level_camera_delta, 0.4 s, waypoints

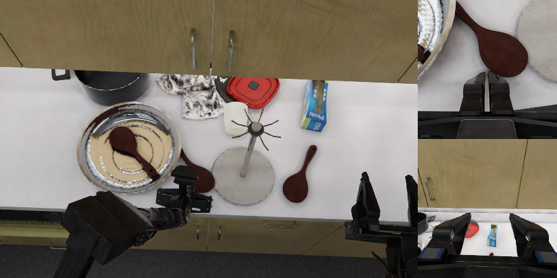R 312 555 217, 8 -8 99, 100 -2 -8, 65. L -37 1003 355, 11 77 63, 99 -1 -17, 3. Camera 1021, 2 88 47, 100 -2 0

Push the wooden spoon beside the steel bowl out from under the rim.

R500500500 L485503520492483515499
